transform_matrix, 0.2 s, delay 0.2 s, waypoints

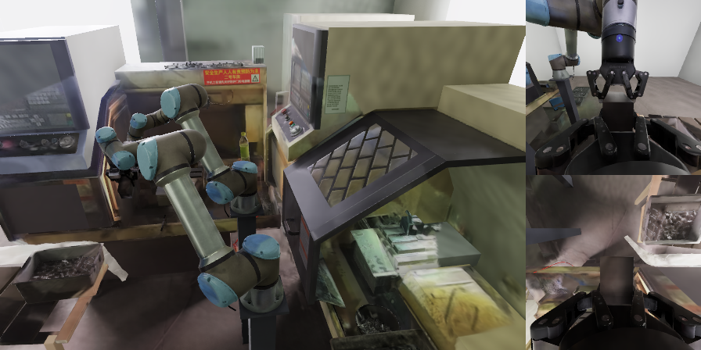R -553 347 473, 1 36 -93, -100 1 0, 52. L -552 379 488, -1 -93 -38, -100 1 0, 52. Camera -108 -1063 1223, 13 88 -47, 99 -14 0
right matrix: -0.005 -1.000 0.007 -0.553 -0.931 0.007 0.364 0.347 -0.364 -0.004 -0.931 0.473; gripper: 0.052
left matrix: 0.002 -1.000 -0.007 -0.552 -0.378 0.005 -0.926 0.379 0.926 0.004 -0.378 0.488; gripper: 0.052

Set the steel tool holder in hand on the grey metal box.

right matrix: -0.005 -1.000 -0.001 -0.548 -0.851 0.004 0.525 0.368 -0.525 0.003 -0.851 0.485; gripper: 0.012
left matrix: -0.002 -1.000 -0.005 -0.545 -0.528 0.005 -0.849 0.400 0.849 0.001 -0.528 0.498; gripper: 0.012
